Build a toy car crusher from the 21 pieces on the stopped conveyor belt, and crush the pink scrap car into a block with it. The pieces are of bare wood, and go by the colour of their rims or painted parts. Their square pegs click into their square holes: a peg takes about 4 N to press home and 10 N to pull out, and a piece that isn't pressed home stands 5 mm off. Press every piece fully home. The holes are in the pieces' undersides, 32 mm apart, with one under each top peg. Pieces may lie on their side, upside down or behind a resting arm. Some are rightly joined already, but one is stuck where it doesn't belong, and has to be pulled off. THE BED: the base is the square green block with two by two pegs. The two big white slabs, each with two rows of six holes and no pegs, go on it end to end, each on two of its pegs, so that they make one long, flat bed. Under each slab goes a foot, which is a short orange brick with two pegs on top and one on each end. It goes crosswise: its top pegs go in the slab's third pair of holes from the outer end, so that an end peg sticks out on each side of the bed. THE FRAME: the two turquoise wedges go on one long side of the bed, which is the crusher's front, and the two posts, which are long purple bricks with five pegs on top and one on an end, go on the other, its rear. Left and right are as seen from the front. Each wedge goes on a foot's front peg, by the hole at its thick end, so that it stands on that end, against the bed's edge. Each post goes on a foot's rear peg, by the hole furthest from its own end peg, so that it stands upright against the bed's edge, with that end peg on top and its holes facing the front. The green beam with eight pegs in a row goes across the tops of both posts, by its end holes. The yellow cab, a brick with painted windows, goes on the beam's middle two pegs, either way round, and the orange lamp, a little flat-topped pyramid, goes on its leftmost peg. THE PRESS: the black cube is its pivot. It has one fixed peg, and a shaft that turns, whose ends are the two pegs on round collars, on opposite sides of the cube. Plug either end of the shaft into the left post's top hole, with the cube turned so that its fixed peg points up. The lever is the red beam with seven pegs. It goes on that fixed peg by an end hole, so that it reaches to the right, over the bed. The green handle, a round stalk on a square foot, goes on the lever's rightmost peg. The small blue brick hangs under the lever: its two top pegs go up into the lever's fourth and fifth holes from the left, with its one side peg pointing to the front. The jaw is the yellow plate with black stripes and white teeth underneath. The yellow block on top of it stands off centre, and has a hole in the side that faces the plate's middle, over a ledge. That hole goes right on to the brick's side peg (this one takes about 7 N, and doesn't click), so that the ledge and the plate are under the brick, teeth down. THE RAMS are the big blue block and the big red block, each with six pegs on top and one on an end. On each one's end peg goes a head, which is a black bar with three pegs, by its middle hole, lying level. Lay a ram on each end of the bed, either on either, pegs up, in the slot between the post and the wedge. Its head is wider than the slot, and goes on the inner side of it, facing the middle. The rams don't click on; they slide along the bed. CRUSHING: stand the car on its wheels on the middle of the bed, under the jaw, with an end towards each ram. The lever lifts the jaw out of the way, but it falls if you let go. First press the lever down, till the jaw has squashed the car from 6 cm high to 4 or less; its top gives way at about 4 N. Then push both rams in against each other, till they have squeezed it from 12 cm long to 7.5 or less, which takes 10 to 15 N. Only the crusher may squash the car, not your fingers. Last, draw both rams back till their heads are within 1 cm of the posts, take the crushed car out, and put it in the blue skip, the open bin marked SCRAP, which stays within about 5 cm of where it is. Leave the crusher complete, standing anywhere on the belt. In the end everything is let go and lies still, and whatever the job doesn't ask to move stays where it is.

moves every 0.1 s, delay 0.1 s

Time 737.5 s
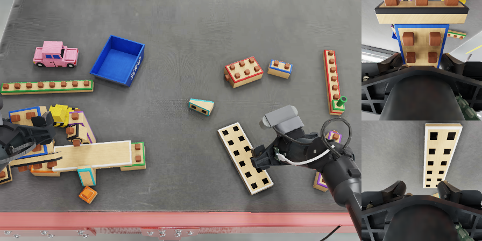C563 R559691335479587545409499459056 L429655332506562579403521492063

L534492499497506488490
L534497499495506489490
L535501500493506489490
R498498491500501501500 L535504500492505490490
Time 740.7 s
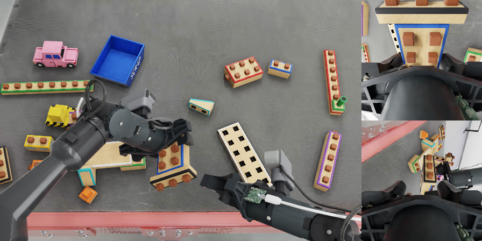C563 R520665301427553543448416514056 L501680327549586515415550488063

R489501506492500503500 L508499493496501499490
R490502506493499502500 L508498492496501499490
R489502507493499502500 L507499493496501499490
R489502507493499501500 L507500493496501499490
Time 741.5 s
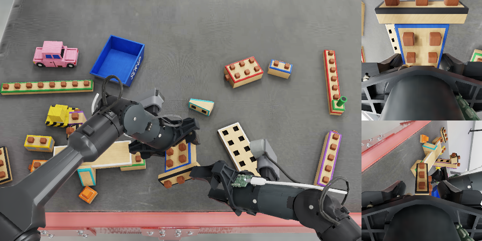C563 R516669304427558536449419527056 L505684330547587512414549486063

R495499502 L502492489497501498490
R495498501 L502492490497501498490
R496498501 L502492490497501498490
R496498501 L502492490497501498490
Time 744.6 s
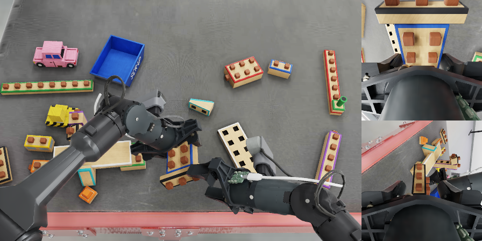C563 R514669305426559534449419529056 L506684328548587510414549486063

L501495495
L501496495
L501496496
L500496496
L500496496
L500496496
L500496496
L500496496
L500497497
L500498498
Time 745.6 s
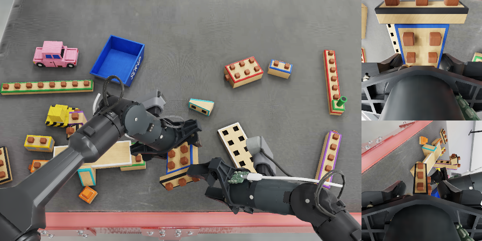C563 R514669305426559534449419529056 L506683328548587510414549486063

hold
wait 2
R498502502
R496504503
R491510508
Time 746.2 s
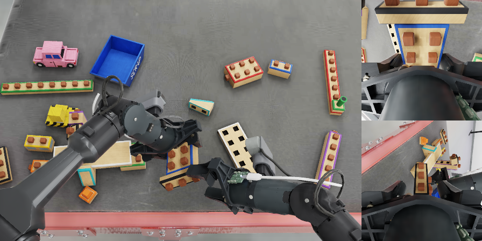C563 R514669305426559533449419529056 L506683327548587510414549486063

R488513511503500499500
R491511510503500499500
R492511508
R492510506
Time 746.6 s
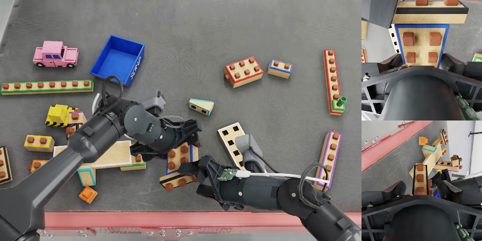C563 R510672307426558533449419528056 L506683327548587510414549486063

R493510505
R496507503
R497506502
R497506502
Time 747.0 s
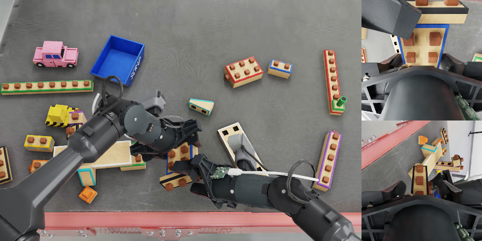C563 R507674309426558533449419529056 L506683327548587510414549486063

R496507502
R498506501
R498505501
R498505500
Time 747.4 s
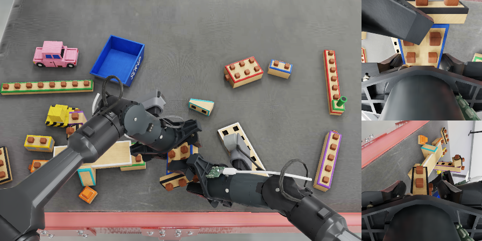C563 R505676310426558533449419529056 L506683327548587510414549486063

R499505500
R501503499
R502502498
R503502498
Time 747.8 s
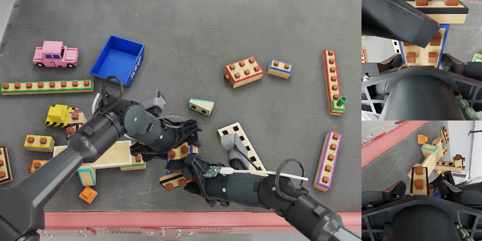C563 R504676310426558534450419529056 L506683327548587510414549486063

R503502498
R503502498
R503502498
R503502498
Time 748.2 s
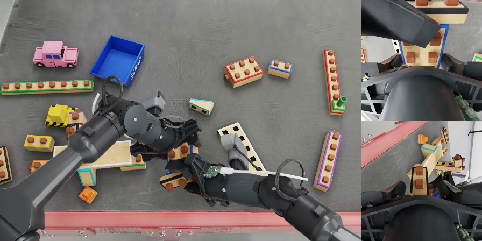C563 R504677310426558534449419529056 L506683327548587510414549486063

R503502498
R502501498
R502500499
hold
R501499499
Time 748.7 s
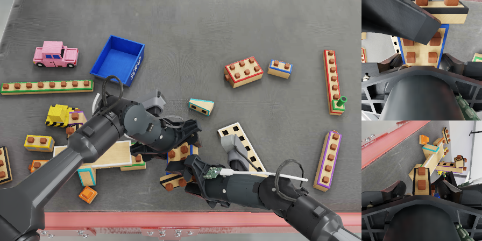C563 R504677310426559533449419529056 L506683327548587510414549486063

R501498499
R501498499
R501498500
R501498500
R501498500
R501498500
R501498500501499500460
R501498500501499500460
R501498499501499500460
R500499499501499500469
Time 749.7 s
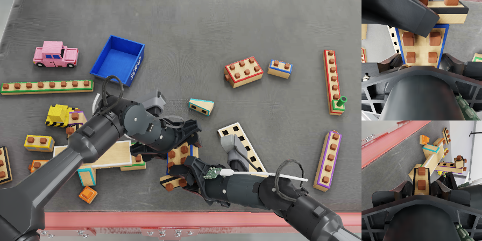C563 R504677310426559533448419528031 L506683327548587510414549486063

R500499499501499500469
R500499499501499500469
hold
hold
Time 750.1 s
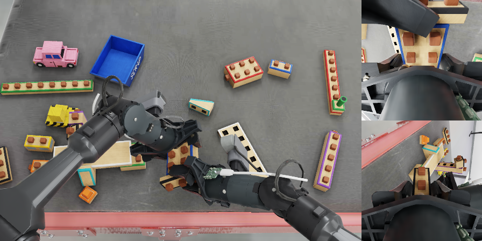C563 R504677310426558533449419528031 L506683327548587510414549486063

hold
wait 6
L500500500500500499515
L500500500500500499515
L500500500500500500510
